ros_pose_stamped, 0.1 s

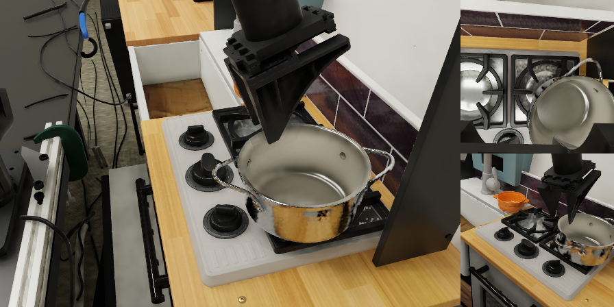R 332 -103 108, 34 -12 -93, 2 -99 14, 44. Camera 210 -445 343, 19 77 -61, 97 -24 0
pose: {position: {x: 0.3315, y: -0.1033, z: 0.1079}, orientation: {x: 0.983, y: 0.023, z: 0.172, w: 0.067}}
gripper: {position: 0.0443}

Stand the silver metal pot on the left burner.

pose: {position: {x: 0.3403, y: -0.0996, z: 0.0798}, orientation: {x: 0.984, y: 0.022, z: 0.162, w: 0.065}}
gripper: {position: 0.0440}
